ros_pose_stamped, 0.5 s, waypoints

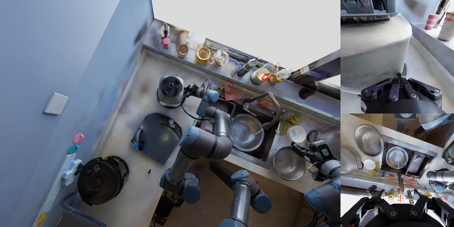R 381 -278 514, 48 2 -88, 0 100 2, 87. L 716 325 73, 30 62 -72, 90 -43 0, 0. Camera 349 385 1358, 12 2 -99, 13 -99 -1
right_pose: {position: {x: 0.3805, y: -0.2779, z: 0.5138}, orientation: {x: 0.004, y: 0.969, z: 0.011, w: 0.248}}
right_gripper: {position: 0.0875}
left_pose: {position: {x: 0.7157, y: 0.3246, z: 0.0727}, orientation: {x: -0.785, y: -0.496, z: -0.314, w: 0.199}}
left_gripper: {position: 0.0000}

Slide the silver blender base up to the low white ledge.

right_gripper: {position: 0.0876}
left_pose: {position: {x: 0.7133, y: 0.3220, z: 0.0685}, orientation: {x: -0.789, y: -0.490, z: -0.315, w: 0.197}}
left_gripper: {position: 0.0002}
